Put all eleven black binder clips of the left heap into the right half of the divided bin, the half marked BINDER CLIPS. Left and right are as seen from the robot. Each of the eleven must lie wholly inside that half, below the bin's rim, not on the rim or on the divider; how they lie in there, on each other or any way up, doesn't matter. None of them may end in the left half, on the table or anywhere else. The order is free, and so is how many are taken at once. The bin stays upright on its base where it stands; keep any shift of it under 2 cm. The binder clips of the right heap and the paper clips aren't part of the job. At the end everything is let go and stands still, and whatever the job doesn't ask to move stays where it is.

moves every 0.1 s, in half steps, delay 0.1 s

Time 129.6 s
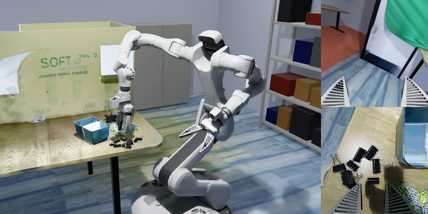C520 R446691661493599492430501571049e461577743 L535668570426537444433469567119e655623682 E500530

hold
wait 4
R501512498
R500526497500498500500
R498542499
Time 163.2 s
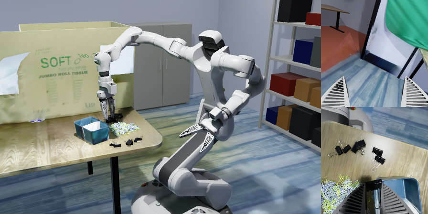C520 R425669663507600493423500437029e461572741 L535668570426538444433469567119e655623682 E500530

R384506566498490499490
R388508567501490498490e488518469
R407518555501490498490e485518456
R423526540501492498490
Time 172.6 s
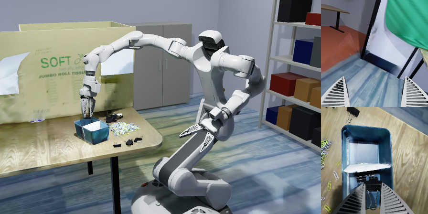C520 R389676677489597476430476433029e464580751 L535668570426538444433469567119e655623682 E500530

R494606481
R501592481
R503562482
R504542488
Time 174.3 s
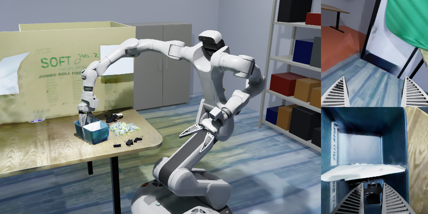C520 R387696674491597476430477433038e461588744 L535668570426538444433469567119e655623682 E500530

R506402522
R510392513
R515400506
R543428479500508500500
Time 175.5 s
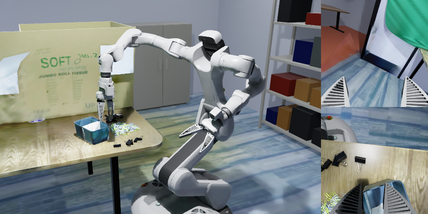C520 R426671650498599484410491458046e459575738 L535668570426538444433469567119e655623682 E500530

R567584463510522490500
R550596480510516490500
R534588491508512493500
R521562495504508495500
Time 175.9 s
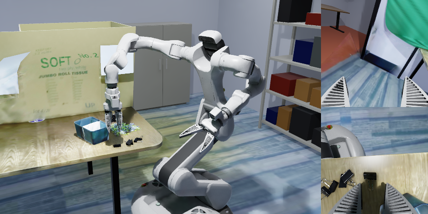C520 R437684642502599489405498470049e456580726 L535668570426538444433469567119e655623682 E500530

R514542501502506497500
R506518502
R503508502
hold
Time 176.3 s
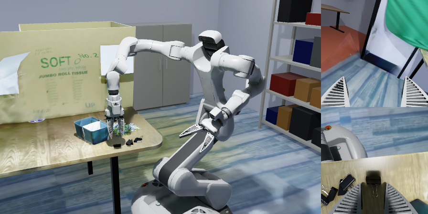C520 R439691642503599490404500473049e456585723 L535668570426538444433469567119e655623682 E500530

hold
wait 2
R500514500
R501528498
R504540498
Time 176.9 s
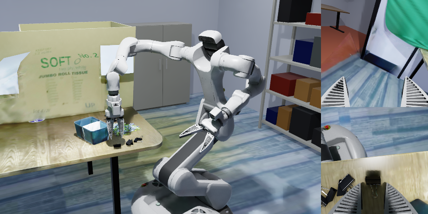C520 R439693642503599490404500473049e456586723 L535668570426538444433469567119e655623682 E500530

R505546494
R505542494
R505536496
R504522495
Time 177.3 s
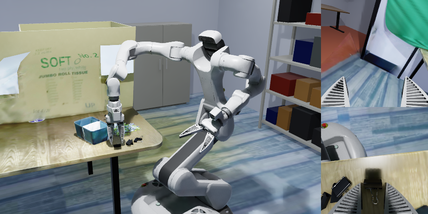C520 R439701641503599490404500474049e456590721 L535668570426538444433469567119e655623682 E500530

R502514497
R501506496500500500464
R501502496500500500464
R500500497500500500475
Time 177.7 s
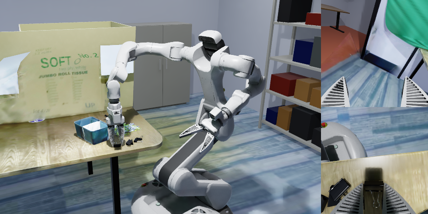C520 R439703641503599490404500474039e456591721 L535668570426538444433469567119e655623682 E500530

R500500500500500500475
R500500500500500500475
R502494501
R502486501
R500466503
R498450503
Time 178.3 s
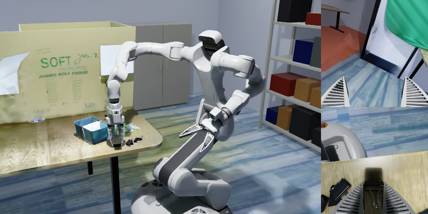C520 R439702641503599490404500474039e456590721 L535668570426538444433469567119e655623682 E500530

R496432505
R495420506
R495434506
R494454505
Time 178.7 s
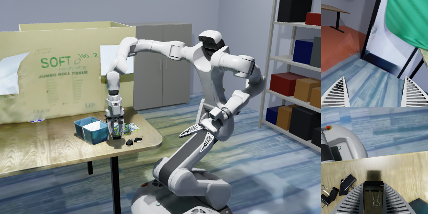C520 R439690642503599490404501474039e456585723 L535668570426538444433469567119e655623682 E500530

R496476505e502474504
R496490502e502480501
R496492495
R496494495
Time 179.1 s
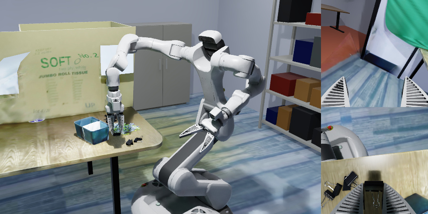C520 R439686643503600491403501474039e456581723 L535668570426538444433469567119e655623682 E500530

R497496498
R497498498
hold
hold
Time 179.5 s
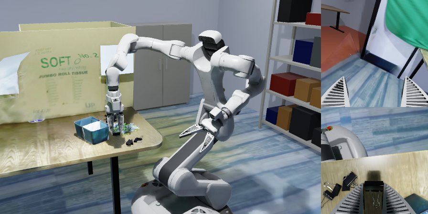C520 R439686643503599490404500474039e456580723 L535668570426538444433469567119e655623682 E500530

hold
R499484502
R498468503
R486440512500496500490
R471420523500492500490
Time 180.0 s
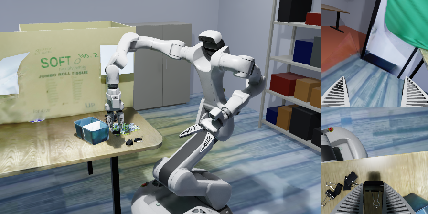C520 R439682643504599490404501473039e456578724 L535668570426538444433469567119e655623682 E500530

R441432536499484502490
R420456551498478503490
R403476567498470503490
R391486576497464500490
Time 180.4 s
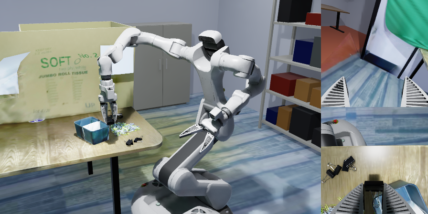C520 R428672652505600492408501461039e458572731 L535668570426538444433469567119e655623682 E500530

R388492584497464500490
R387498588499464502490
R399508587500468500490
R405514584501472498490
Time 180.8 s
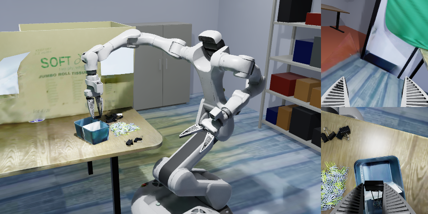C520 R406670668506599491421500439039e459576737 L535668570426538444433469567119e655623682 E500530

R428536564503482500490
R452560549503490500490
R481586526503494500490
R497604510e497538483
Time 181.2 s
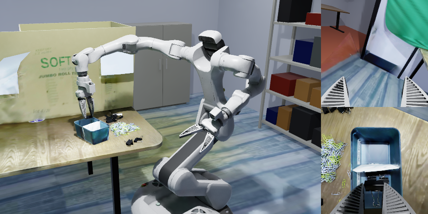C520 R392676679507599492428500430039e457583732 L535668570426538444433469567119e655623682 E500530

R508598503
R508576496
R508554496
R507538498
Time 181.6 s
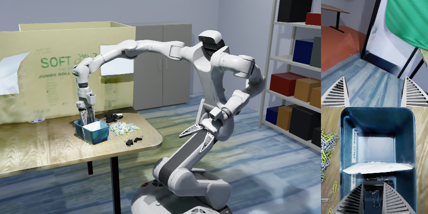C520 R392692680507600493429500430039e457589730 L535668570426538444433469567119e655623682 E500530

R505518496500500497514
R505508496498500499511
R506506499500500500511
R503504500
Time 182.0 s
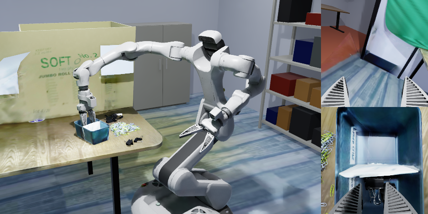C520 R393696679508599493429500429048e457592729 L535668570426538444433469567119e655623682 E500530

hold
R498502503
hold
hold
hold
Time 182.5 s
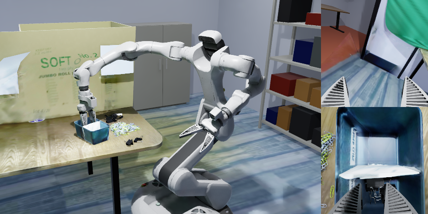C520 R393696679508599493429500430049e457591729 L535668570426538444433469567119e655623682 E500530

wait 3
R499484502
R498468503
R498428503
R496400505
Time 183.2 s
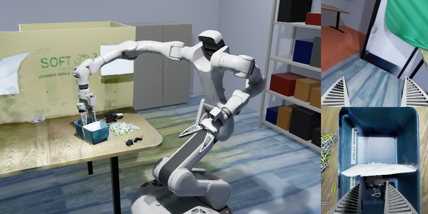C520 R393692680508599493429500430049e457589730 L535668570426538444433469567119e655623682 E500530

R508400499500504500500
R526416495500506500500
R572446484499520502500
R608466475499534502500e534426582
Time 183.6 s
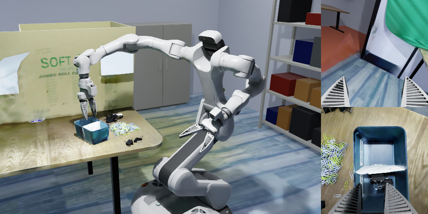C520 R397677679508599494426501433049e458580736 L535668570426538444433469567119e655623682 E500530

R635478468497552500500e537436577
R641472458496560502500
R638486465497564500500
R598496485500544500500
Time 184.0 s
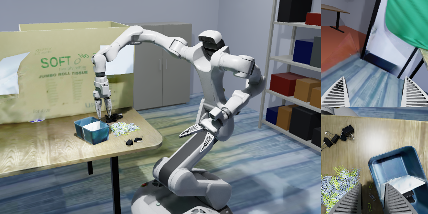C520 R421674673504599490408500462049e463570748 L535668570426538444433469567119e655623682 E500530

R603502492501546498500
R623524479500560497500
R645556493504566495500
R651580497506566495500e491524486
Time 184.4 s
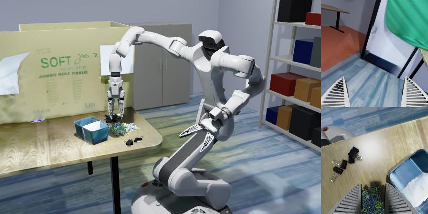C520 R438674668499599487400499495049e464573749 L535668570426538444433469567119e655623682 E500530

R669584493506572495500e492512487
R666578491508568496500
R658574498510568497500
R625558513511556498500
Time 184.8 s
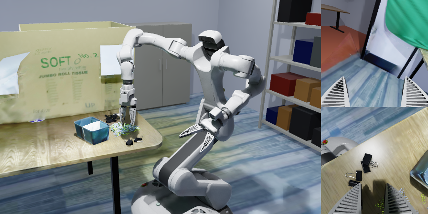C520 R456685662498599484402501517049e463575748 L535668570426538444433469567119e655623682 E500530

R589544524513542500500e494508485
R548522516508520499500e494508491
R520508503502506497500
R507500498
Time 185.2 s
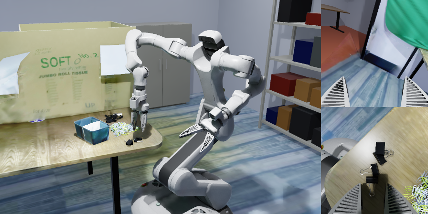C520 R470691665496599491408499538049e462576746 L535668570426538444433469567119e655623682 E500530

R505500496
R505500496
R505500496
hold
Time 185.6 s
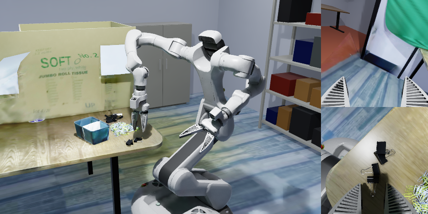C520 R470691665496599491408500538049e462576745 L535668570426538444433469567119e655623682 E500530

hold
hold
R501514498
R500526497500502500500
R496540495500504500500
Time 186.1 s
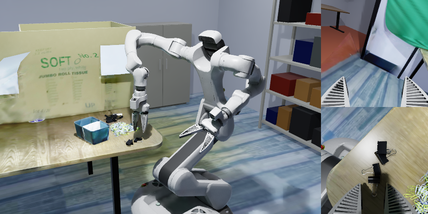C520 R471693665497600491408501539049e461577745 L535668570426538444433469567119e655623682 E500530

R496548495
R498544496
R498536499
R498524499
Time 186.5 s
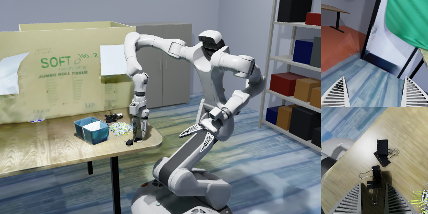C520 R470701663497600491409501541049e460580743 L535668570426538444433469567119e655623682 E500530

R498516499
R498508499499500502465e498492496
R497502500499500502465e500490497
R495496496499498502481
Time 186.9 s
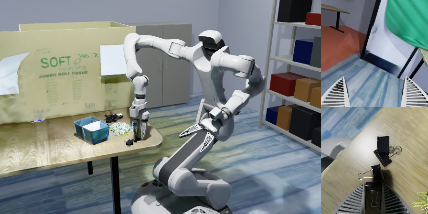C520 R470704664497600491409501542032e460580742 L535668570426538444433469567119e655623682 E500530

R495496496499498502484
R497498498499498502484
R497500500499498502484
R502492501
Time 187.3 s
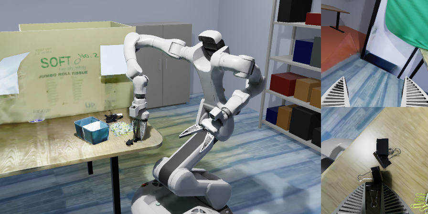C520 R470703663496599490409500541030e460579742 L535668570426538444433469567119e655623682 E500530

R503486502
R502468504
R504454508
R504434508
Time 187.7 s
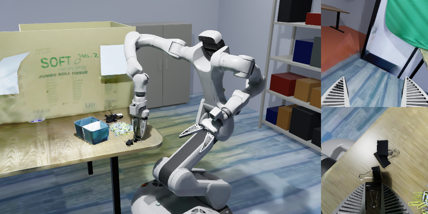C520 R470699663496599490409500541030e461578743 L535668570426538444433469567119e655623682 E500530

R504424508
R501438506
R498456503
R500478503e503476500
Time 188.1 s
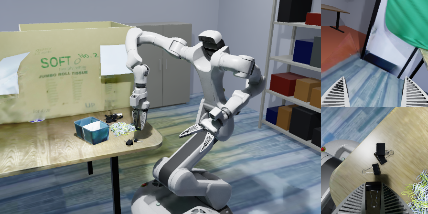C520 R470687665496599490409500541030e462573746 L535668570426538444433469567119e655623682 E500530

R500492503e501482496
R502496497
hold
hold
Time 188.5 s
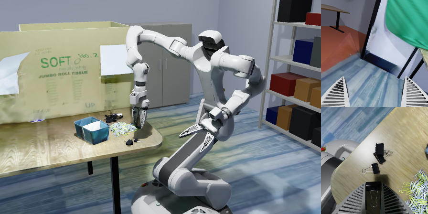C520 R470685665496599490409500541030e463570746 L535668570426538444433469567119e655623682 E500530

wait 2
R486492502501498498490
R471484506501494498490
R430464510502478501490
R398450514500464503490
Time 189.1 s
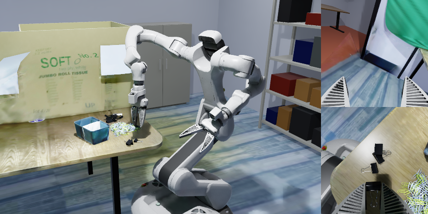C520 R467683665498599490407501537030e463570746 L535668570426538444433469567119e655623682 E500530

R372446525500452503490
R368454534503444500490
R353474543504432498490
R331476544506422499490e508476509
